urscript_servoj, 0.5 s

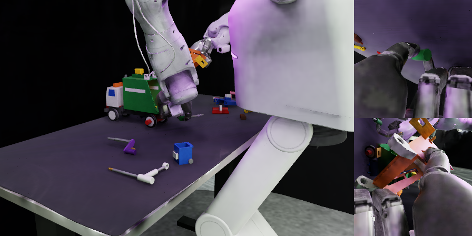R joints 105 -56 -35 70 -36 41 17, 459 -237 214, -43 82 -37, -74 -9 66, 82, tips -50 -49 202, -52 -147 200, -18 -75 99, 1 -78 91, 19 -87 80. L joints 103 -19 -59 101 -59 -40 -19, 372 -7 39, -7 -46 -89, 99 -16 1, 13, tips -40 85 193, -39 107 194, -17 75 101, 3 76 93, 21 82 84. Camera -227 922 338, 54 -80 -26, -83 -56 0
servoj([1.8267, -0.9754, -0.6083, 1.2173, -0.6349, 0.7100, 0.3009]) # right
rq_move(32) # right
set_thumb([-0.050, -0.049, 0.202]) # right
set_index([-0.052, -0.147, 0.200]) # right
set_middle([-0.018, -0.075, 0.099]) # right
set_ring([0.001, -0.078, 0.091]) # right
set_little([0.019, -0.087, 0.080]) # right
servoj([1.8020, -0.3360, -1.0380, 1.7710, -1.0354, -0.6996, -0.3232]) # left
rq_move(220) # left
set_thumb([-0.040, 0.085, 0.193]) # left
set_index([-0.039, 0.107, 0.194]) # left
set_middle([-0.017, 0.075, 0.101]) # left
set_ring([0.003, 0.076, 0.093]) # left
set_little([0.021, 0.082, 0.084]) # left

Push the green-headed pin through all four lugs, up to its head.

rq_move(146) # right
set_thumb([-0.050, -0.048, 0.202]) # right
servoj([1.8936, -0.4039, -1.0386, 1.8561, -1.0415, -0.6564, -0.3232]) # left
rq_move(255) # left
set_index([-0.039, 0.106, 0.194]) # left
